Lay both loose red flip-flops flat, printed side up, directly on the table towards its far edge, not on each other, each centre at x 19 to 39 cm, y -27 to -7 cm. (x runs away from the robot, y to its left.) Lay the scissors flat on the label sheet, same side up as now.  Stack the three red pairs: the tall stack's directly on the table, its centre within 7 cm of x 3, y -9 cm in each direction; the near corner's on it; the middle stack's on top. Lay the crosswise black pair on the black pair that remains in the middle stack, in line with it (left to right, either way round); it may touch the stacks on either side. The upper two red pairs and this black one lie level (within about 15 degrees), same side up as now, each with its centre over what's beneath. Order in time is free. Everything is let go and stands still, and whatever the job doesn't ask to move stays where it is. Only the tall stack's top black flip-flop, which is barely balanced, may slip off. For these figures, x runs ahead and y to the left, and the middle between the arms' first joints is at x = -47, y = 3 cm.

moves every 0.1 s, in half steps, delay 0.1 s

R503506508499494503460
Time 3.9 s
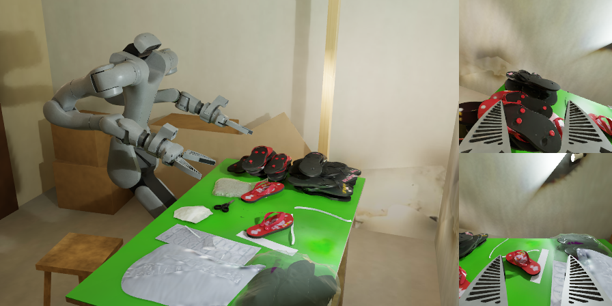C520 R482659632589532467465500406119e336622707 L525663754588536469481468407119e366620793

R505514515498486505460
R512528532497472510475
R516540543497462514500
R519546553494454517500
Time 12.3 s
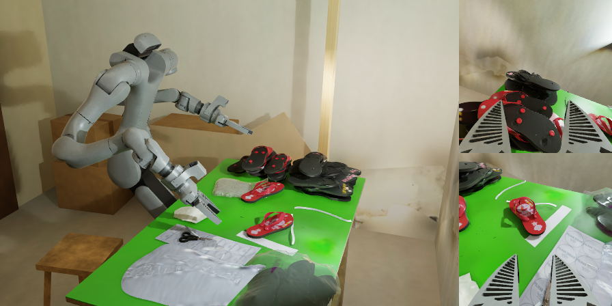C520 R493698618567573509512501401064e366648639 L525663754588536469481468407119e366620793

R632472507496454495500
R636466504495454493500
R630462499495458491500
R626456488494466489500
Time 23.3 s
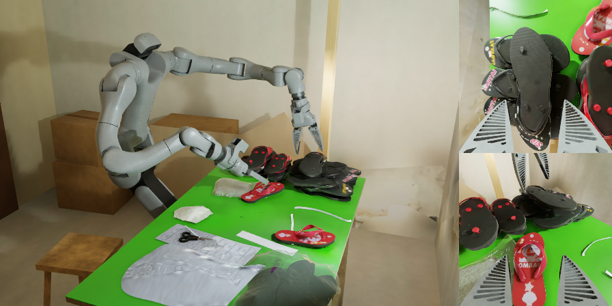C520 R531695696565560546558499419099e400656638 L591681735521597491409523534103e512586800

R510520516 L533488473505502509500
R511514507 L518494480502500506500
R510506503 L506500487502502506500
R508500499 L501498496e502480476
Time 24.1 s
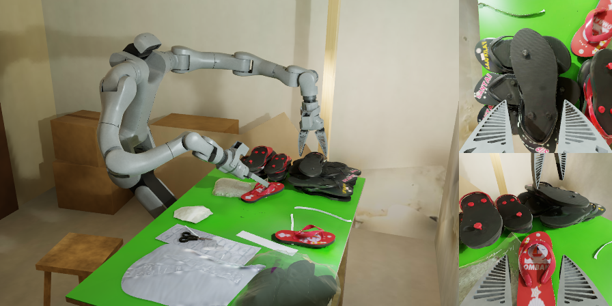C520 R531699700564560548560499420099e400657639 L595682731512599496408513536103e517578783

R503498497
R503498497
R503498497
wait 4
R502516499497500503500
R503532501495500508500
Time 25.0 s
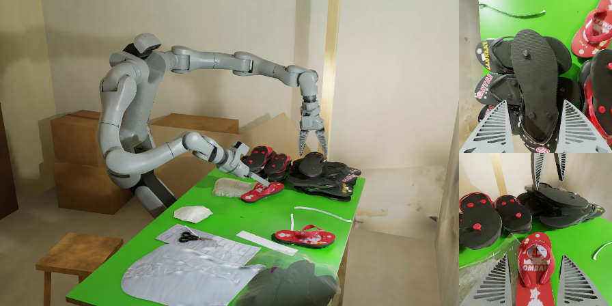C520 R532700700564561547560498420099e402657639 L595682731512599495408513537103e517577783

R503548503493500511500
R505554502491500512500
R504546501491500510500
R506532498494502507500
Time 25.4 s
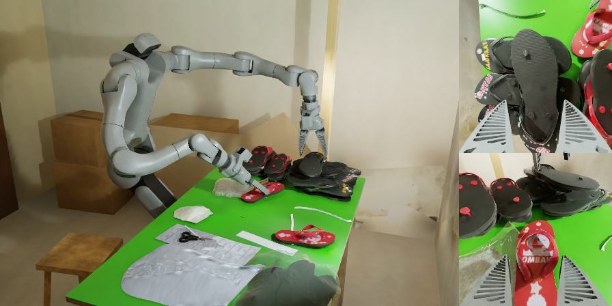C520 R532710700559567544561499421099e405657640 L595682731512599495408513537103e517577783

R502520499498502505500
R499514503
R499506503
hold
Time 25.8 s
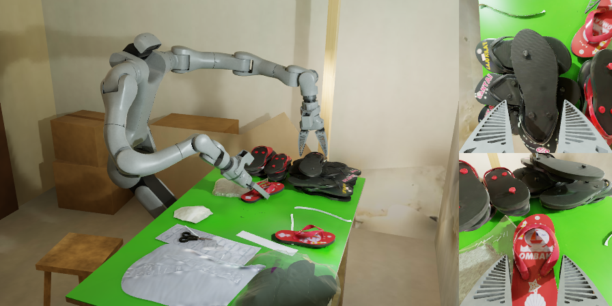C520 R532714700558570542560499420099e408658642 L595682731512599495408513537103e517577783

hold
hold
R501500502498498501460
R501500502498498501460
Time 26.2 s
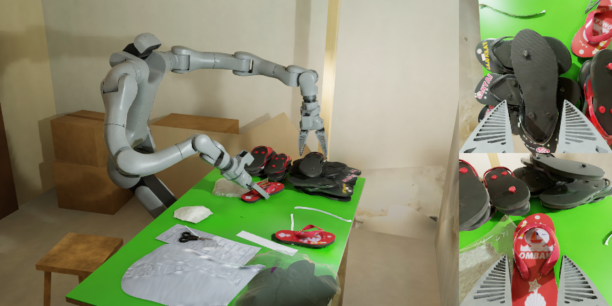C520 R532714700558570542560499420089e408658642 L595682731512599495408513537103e517577783

R500500500500500500460
R498500501500500500460
R498500501501500502460
R498500501500500500460
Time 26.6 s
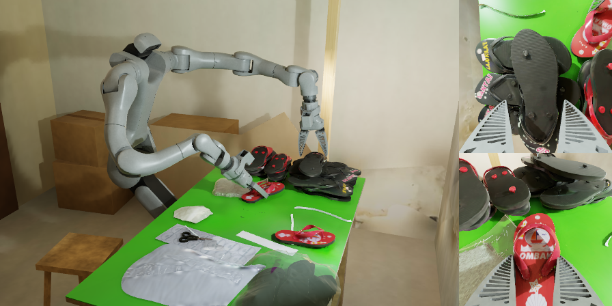C520 R533714700557570542560498420079e409657641 L595682731512599495408513537103e517577783

hold
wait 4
R500488487
R500476477
R497456452
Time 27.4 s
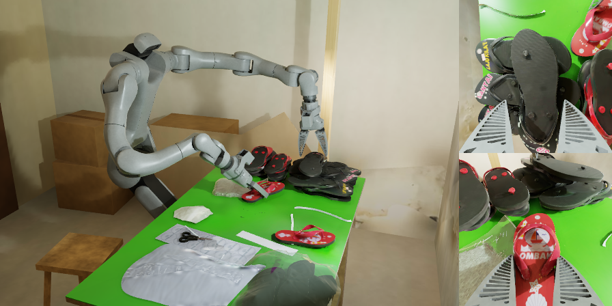C520 R533712699558570542560498420079e408657640 L595682731512599495408513537103e517577783

R497438435501502502490
R519448412501516502490
R535464404501526502490
R551488400501536502490
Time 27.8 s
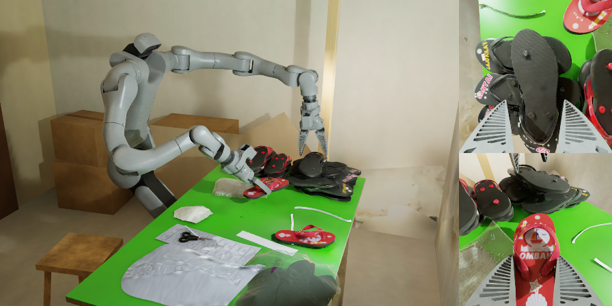C520 R537700680562570535552497414079e411655638 L595682731512599495408513537103e517577783

R564504400501544502490
R567508403503546501490
R569506402503546501490e550508554
R571506402503546501490e560500555
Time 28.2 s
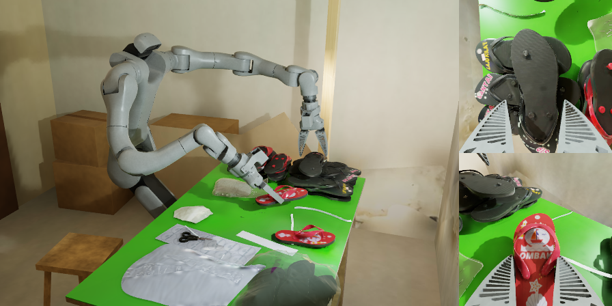C520 R549701660570570516525497403078e416657645 L595682731512599495408513537103e517577783

R573500403503546501490
R568504413503542501490
R563508428504536499490
R545526454504524499490
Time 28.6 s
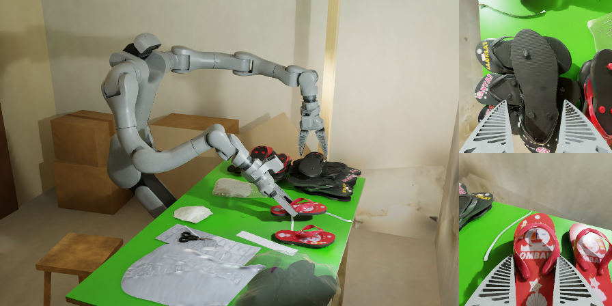C520 R562703639570571493493497400078e428656656 L595682731512599495408513537103e517577783

R530542476502514499490
R515542488500508500490
R508534499e495502493
R502524506e493502488
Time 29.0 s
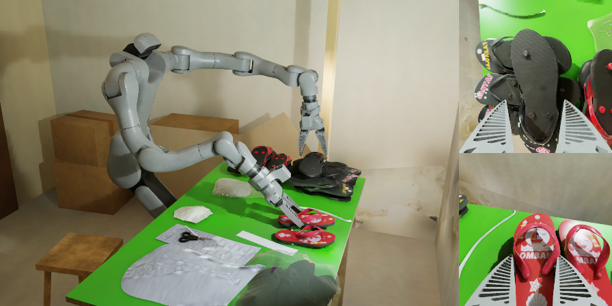C520 R567710634570570486483497401078e432655660 L595682731512599495408513537103e517577783

R499516496
R501506502
R500504506
R500504506
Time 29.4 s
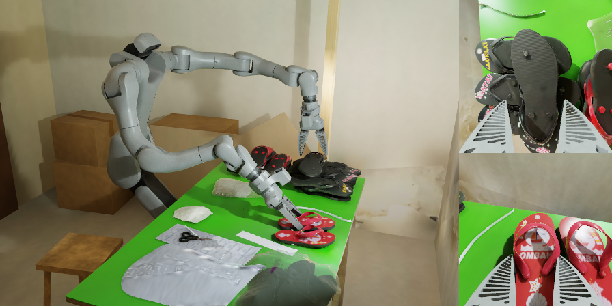C520 R567713633570570486483497401078e431656659 L595682731512599495408513537103e517577783

R500504506
R500502506
R501502508
R501502508
R501502508
R500502506
R500502506
R500502506
R500502506
R499502504
R499502504
R499502504
R499502504
R499502504
R501502504
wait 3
R501498502502500499516
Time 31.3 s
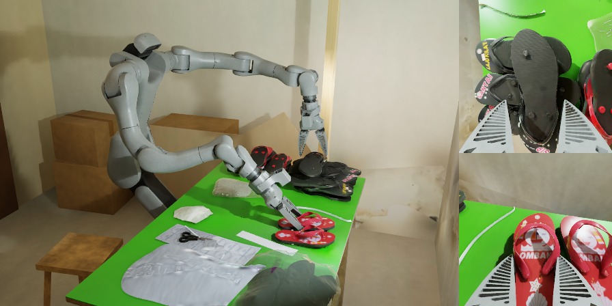C520 R567713634570570486483497401078e431656659 L595682731512599495408513537103e517577783

R501498502502500499516
R500498500500500500515
hold
hold
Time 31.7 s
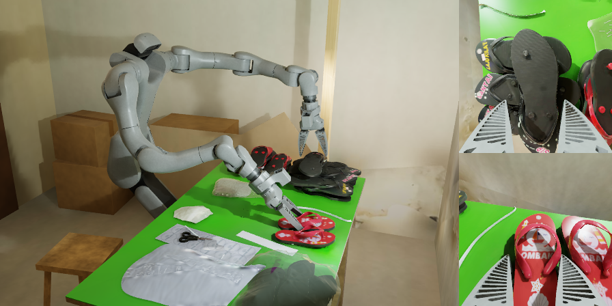C520 R568713634570570487483498401092e431656659 L595682731512599495408513537103e517577783

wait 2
R499482498499500496500
R499466498500500494500
R498440494498500488500
R497416497496500484500
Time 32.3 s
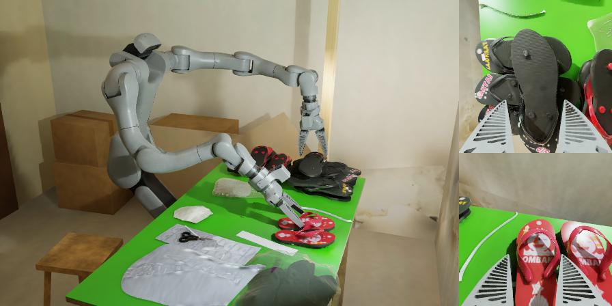C520 R568705634574566487484498401092e429656658 L595682731512599495408513537103e517577783

R489420517499492485500
R483434536500486487500
R469460567499472492500
R459476596501460496500
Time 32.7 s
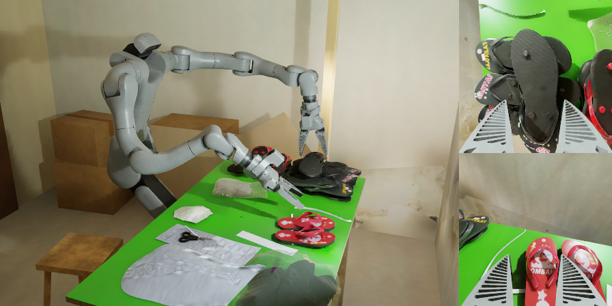C520 R566691643581559495495499400092e422658654 L595682731512599495408513537103e517577783

R451486610500454500500
R452482613497454499500
R452480613496454499500
R453478615496454501500e494474432
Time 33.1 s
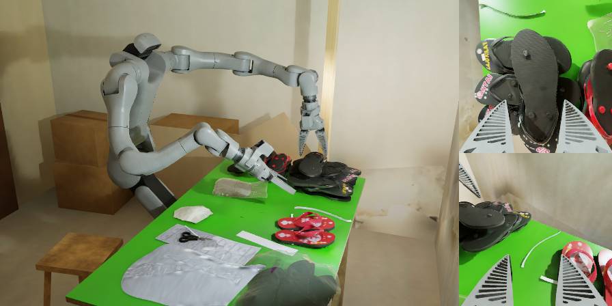C520 R556688667578559522528499404092e416656643 L595682731512599495408513537103e517577783

R458472611494456502500e516468439
R461468604491458503500
R461470608489460506500
R460470611488460507500
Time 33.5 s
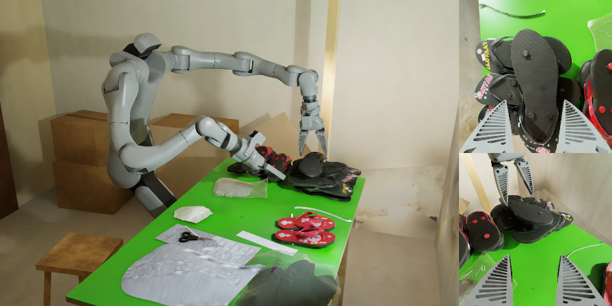C520 R547685689567563540553497416092e419652635 L595682731512599495408513537103e517577783

R460466613488460507500
R465464613488460507500
R464462616488460507500e603440501
R467462612486462507500e609432511
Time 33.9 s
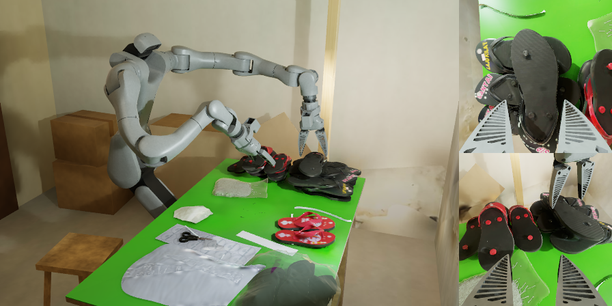C520 R536681713548571552576496436092e435644634 L595682731512599495408513537103e517577783

R483466611487466505500
R487472622489468506500
R506488615492478503500
R525496604496488499500
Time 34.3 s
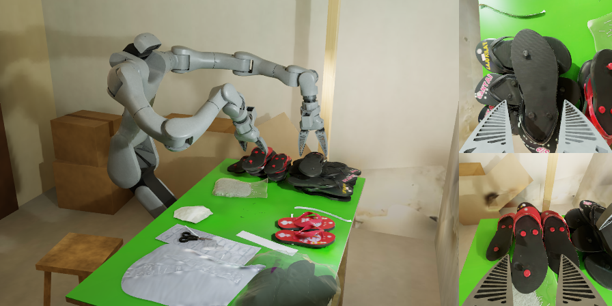C520 R531678739530578555590496457092e454633642 L595682731512599495408513537103e517577783

R528506588e543474559
R529508573e532478546
R527504550
R517502541
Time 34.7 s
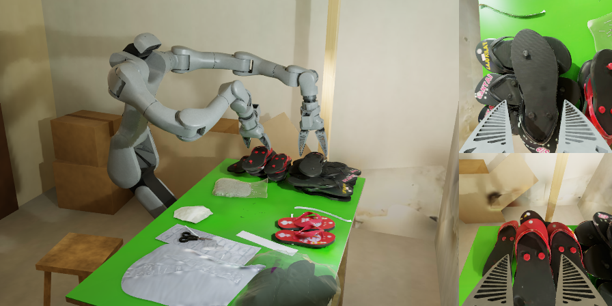C520 R535681753528579555591496459092e461629653 L595682731512599495408513537103e517577783

R512502526
R510500516
R507498506e509486495
R505498502e507486491
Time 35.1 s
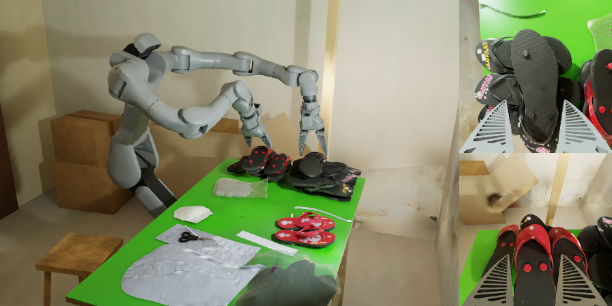C520 R536682758528579555591497459092e463628656 L595682731512599495408513537103e517577783

R509496497
R506500498
hold
hold
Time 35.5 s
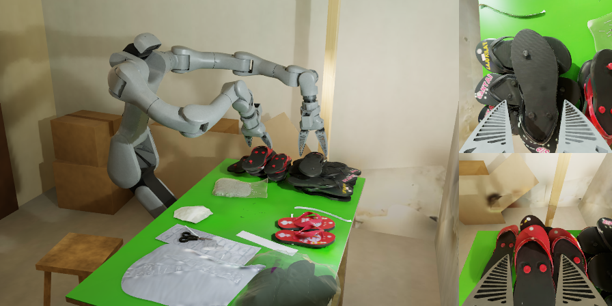C520 R537681757528578555591496459092e463627655 L595682731512599495408513537103e517577783

hold
R501510497
R499522496
R498534494
R499540496
R501534497e495502487
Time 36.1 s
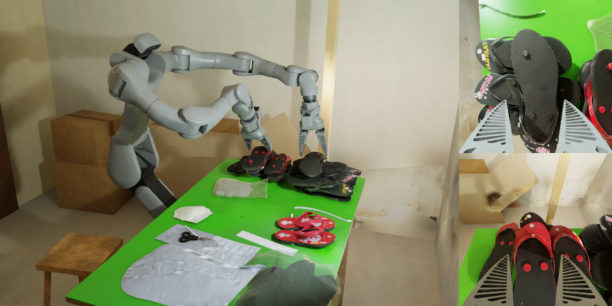C520 R536686757528578555591496459092e462628654 L595682731512599495408513537103e517577783

R501526497e500496487
R507510495
R503506497
R502504499
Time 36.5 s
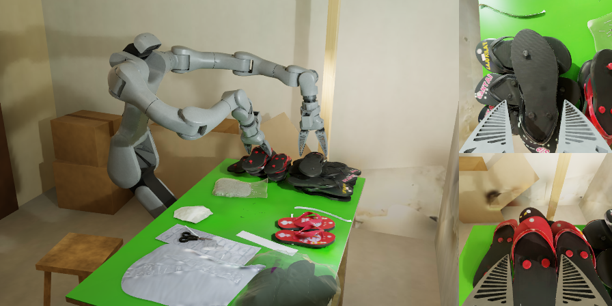C520 R536690757528578555591496459092e462628652 L595682731512599495408513537103e517577783

hold
hold
hold
hold
R500500500500500500460
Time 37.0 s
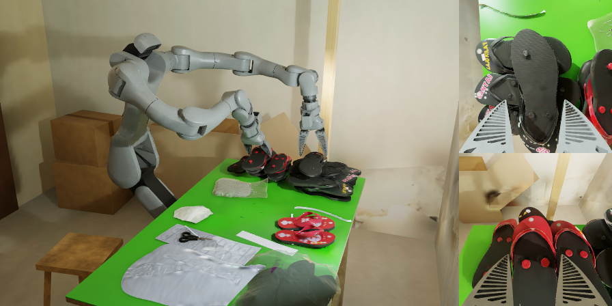C520 R536690757529578555591496459092e462629652 L595682731512599495408513537103e517577783

R500500500500500500460
R500500500500500500460
R500500500500500500460
R500500500500500500460
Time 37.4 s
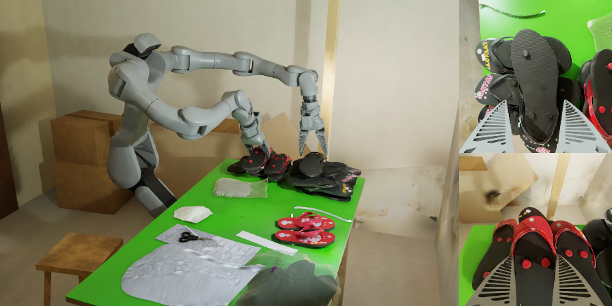C520 R536690757528578555591496459077e462628652 L595682731512599495408513537103e517577783

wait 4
R500482500
R500464500
R498442490
R494430479
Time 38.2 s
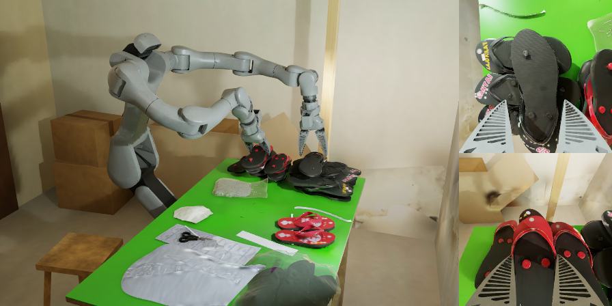C520 R536686756528578555591496459077e462627651 L595682731512599495408513537103e517577783

R486454439
R478480406e478476406
R472498376e459476381
R479498361
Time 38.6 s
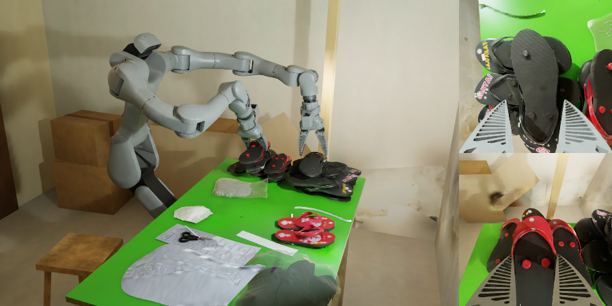C520 R532679744528578556591496460077e460623640 L595682731512599495408513537103e517577783

R476508358
R481514356498504501490
R496524356496506501490
R507534361496506501490
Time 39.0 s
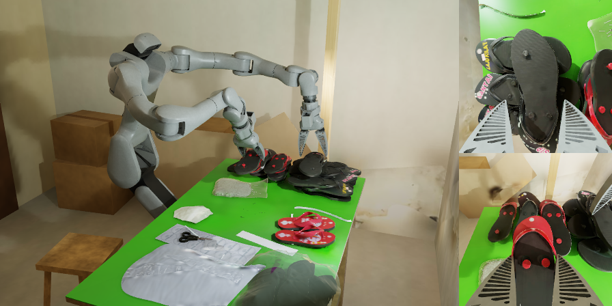C520 R527681717528579555591497459077e447619619 L595682731512599495408513537103e517577783

R514538363497506503490
R520542363495508504490
R523542364494508502490
R520540367497508503490e462504482
